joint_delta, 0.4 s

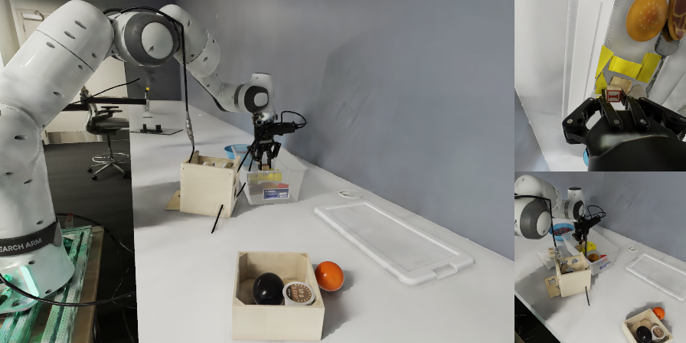R joints 16 39 8 -83 -8 127 -64, 687 272 37, 7 2 -100, -100 -1 -7, 36. Camera 225 -662 366, 40 86 -32, 91 -41 3

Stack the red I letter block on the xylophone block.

R504496495492496510509464
